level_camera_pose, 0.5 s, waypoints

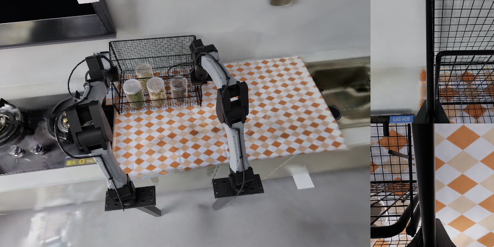R 56 779 647, -3 98 21, 100 1 10, 5. L -375 726 692, -8 55 83, 99 -1 10, 4. Camera 891, -2 88 48, 100 2 0
R514695412497598521600501510005 L406681423492555583599499510004

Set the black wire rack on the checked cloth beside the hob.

R514697412497597524599501511000 L406680422488548587599500513000
